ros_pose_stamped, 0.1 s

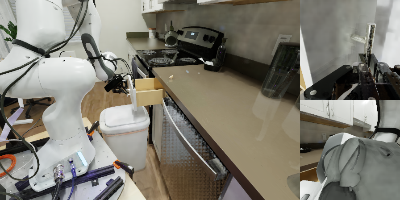R 445 357 -120, 60 -10 -79, -74 32 -60, 13. Camera -23 -494 352, 55 68 -49, 78 -63 0
pose: {position: {x: 0.4450, y: 0.3574, z: -0.1198}, orientation: {x: -0.537, y: 0.781, z: -0.224, w: 0.230}}
gripper: {position: 0.0127}

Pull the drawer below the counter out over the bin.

pose: {position: {x: 0.4297, y: 0.3610, z: -0.1206}, orientation: {x: -0.532, y: 0.791, z: -0.202, w: 0.225}}
gripper: {position: 0.0000}
